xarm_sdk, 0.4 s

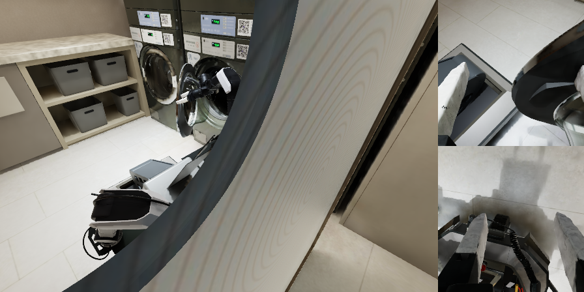R 270 -106 458, 23 22 -95, 14 -97 -19, 60. L -431 329 689, -71 -64 -30, -66 75 -6, 101. Camera 537 -355 1182, -56 59 -59, 72 69 0
right.set_servo_cartesian([269.6, -105.6, 457.6, -168.6, -15.0, 5.4])
right.set_gripper_position(502)
left.set_servo_cartesian([-431.2, 328.6, 689.4, -169.1, -72.1, -149.1])
left.set_gripper_position(850)

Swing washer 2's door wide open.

right.set_servo_cartesian([269.4, -105.6, 457.6, -168.7, -15.0, 5.4])
right.set_gripper_position(506)
left.set_servo_cartesian([-447.2, 324.1, 694.8, -168.3, -73.3, -144.6])
left.set_gripper_position(844)
